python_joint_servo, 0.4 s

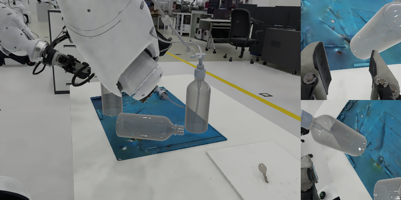R joints 11 -43 -44 -93 16 -27 -10, 403 -62 148, 26 89 -38, 66 -45 -61, 102. L joints 89 -31 -37 -122 19 27 30, 299 175 126, 87 -29 -39, -11 -90 43, 52. Camera 234 -711 355, 29 89 -36, 95 -31 0
right.servo_j([0.192, -0.755, -0.768, -1.628, 0.276, -0.479, -0.178])
right.gripper.move(0.102)
left.servo_j([1.555, -0.545, -0.640, -2.129, 0.327, 0.478, 0.524])
left.gripper.move(0.052)

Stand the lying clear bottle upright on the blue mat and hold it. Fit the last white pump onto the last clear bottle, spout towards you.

right.servo_j([0.269, -0.662, -0.716, -1.774, 0.693, -0.101, 0.089])
left.servo_j([1.482, -0.767, -0.872, -2.145, -0.050, 0.712, 0.305])
